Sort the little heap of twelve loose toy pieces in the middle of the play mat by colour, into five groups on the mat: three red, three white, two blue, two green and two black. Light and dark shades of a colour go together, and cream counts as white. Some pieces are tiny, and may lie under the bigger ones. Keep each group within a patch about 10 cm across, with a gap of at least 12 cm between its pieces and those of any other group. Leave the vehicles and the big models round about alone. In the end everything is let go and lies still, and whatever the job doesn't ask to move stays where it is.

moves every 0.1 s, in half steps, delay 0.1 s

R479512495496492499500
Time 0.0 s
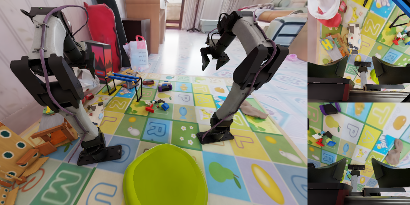C539 R586564419489589543598503519087 L413562385490589544598500521087

R457526489492486499500
R422548481484472497493
R399560476480466497493
R381570473479462495487
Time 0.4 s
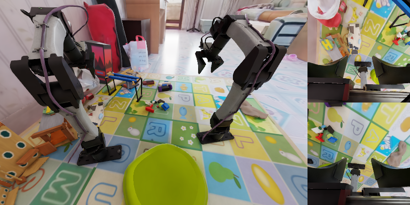C539 R578569417484592536595504531083 L413562385490589544598500521087

R375578474475462490491
R372586476474462486486
R372590477475462482491
R374590476476464476481
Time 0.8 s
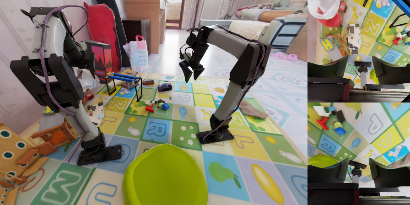C539 R556581411482597518583506555066 L413562385490589544598500521087

R379590474476464474485
R392590479480468473491
R405584485484470473500
R429580489493474481500
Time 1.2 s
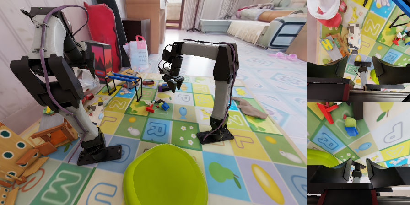C539 R535598406493600500568505573050 L413562385490589544598500521087

R447578491500476488500
R468572495503478492500
R482572497503478494500
R490568500501480492500
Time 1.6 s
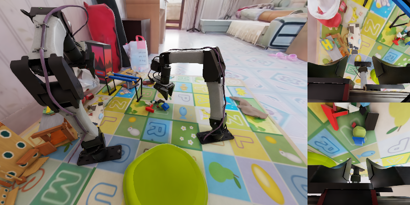C539 R525610404497600499559503581050 L413562385490589544598500521087

R496560501501482492500
R500544502501486494500
R504532501499490494500
R506522499499492494500
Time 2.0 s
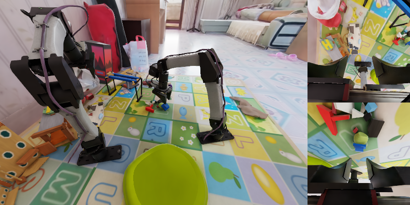C539 R523617404498600500553501585050 L413562385490589544598500521087

R509516497497494491500
R511516494497496491500
R513514494495496491500
R513514492495496491500
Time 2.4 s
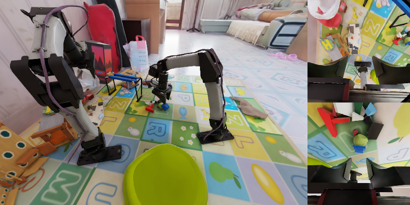C539 R522618405497600501553501585050 L413562385490589544598500521087

R513512492495496491500
R513512492495496491500
R511508492497498491500
R509502493497498493500
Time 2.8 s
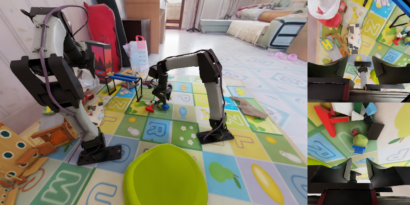C539 R523620405499600500552501586050 L413562385490589544598500521087

R507498493
R507498493
R507498495
R505498497
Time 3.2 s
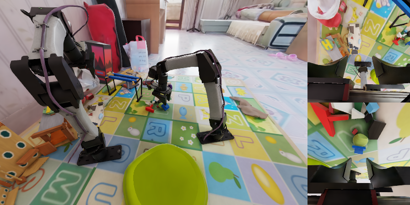C539 R524620405500600499551500586050 L413562385490589544598500521087

hold
hold
hold
hold
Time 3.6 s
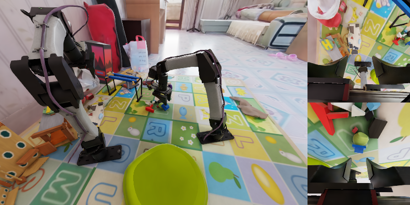C539 R524620404501600499551500586050 L413562385490589544598500521087

hold
R498510502
R495520503
R495530503
R493538505
R491536507503500505500
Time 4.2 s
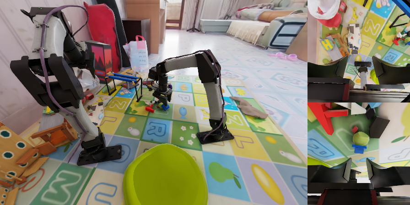C539 R525622403503600497551501586050 L413562385490589544598500521087

R486532510505500507500
R486526512507500509500
R484522514507500509500
R484516514505500507500
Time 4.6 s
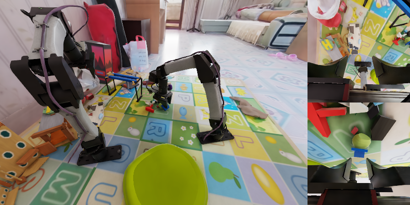C539 R526626403504600497551501586050 L413562385490589544598500521087

R484510514505500507500
R486508512505502507500
R484506512505502507500
R484504512505502507500
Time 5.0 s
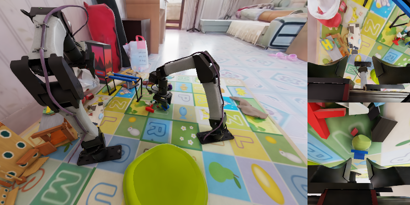C539 R526627403504600497551501586050 L413562385490589544598500521087

R486504512505500507500
R486504510505500507500
R491502507503502505500
R495502503502502502495
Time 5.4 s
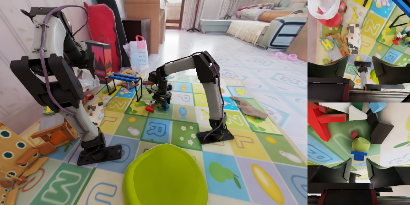C539 R524627404502600499551501586050 L413562385490589544598500521087

R500502500500500502495
R500502498500500500493
R502502498500500500493
R502500498500500500493
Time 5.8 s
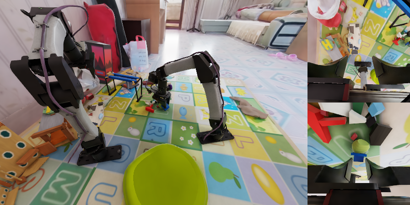C539 R524628405501600499551500586042 L413562385490589544598500521087

R502498498500500500493
R500498498500500500493
R500496500500500500493
R500496500500500500493
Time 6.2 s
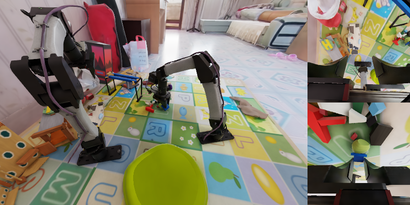C539 R524628405501600499551500586032 L413562385490589544598500521087

R500496500500500500493
R500496500500500500495
R500496500500500500495
R500496500500500500506
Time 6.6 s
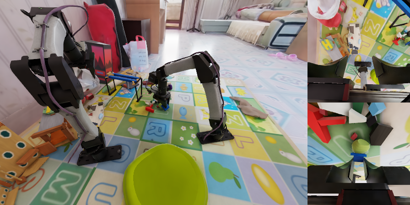C539 R524628405501600499551500586030 L413562385490589544598500521087

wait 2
R500472500
R500446500
R517410509
R536386518
R583400538
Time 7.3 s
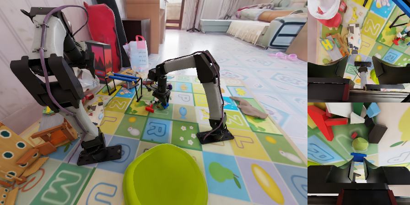C539 R523622406500600500551500586030 L413562385490589544598500521087

R624416558
R651444571
R654466573498494498500
R649482570496490497500
